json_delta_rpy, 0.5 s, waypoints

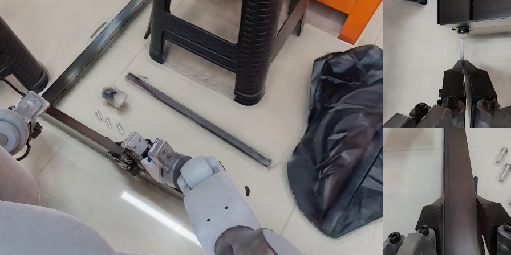R 273 85 46, -10 86 -50, 99 12 0, 28. L 201 320 45, 29 50 -82, 8 -86 -50, 3. Camera 83 -309 951, 35 27 -89, 61 -79 0

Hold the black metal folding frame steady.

{"right": {"position": {"x": -0.9, "y": -0.2, "z": 0.5}, "rotation": {"roll": 0.0, "pitch": -0.1, "yaw": -0.1}, "grip": 0.00}, "left": {"position": {"x": 4.4, "y": 0.9, "z": 0.0}, "rotation": {"roll": -0.2, "pitch": 0.0, "yaw": -0.1}, "grip": 0.00}}
